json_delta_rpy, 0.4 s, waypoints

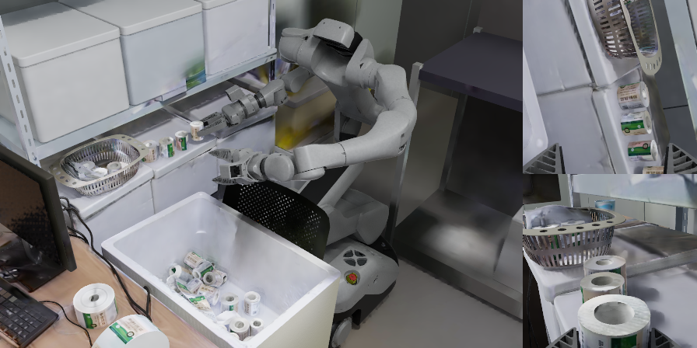R 311 -375 348, 89 -37 -26, -39 -92 -6, 48. L 530 -51 440, -4 -91 -42, -26 -39 88, 72. Camera 1482 1007 1381, -61 -56 -56, -67 74 0

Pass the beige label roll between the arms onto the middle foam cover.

{"right": {"position": {"x": -13.8, "y": -34.1, "z": -28.0}, "rotation": {"roll": -1.7, "pitch": 2.4, "yaw": -3.4}, "grip": 0.34}, "left": {"position": {"x": 2.6, "y": 1.1, "z": 4.3}, "rotation": {"roll": 0.4, "pitch": -0.8, "yaw": 0.0}, "grip": 0.62}}
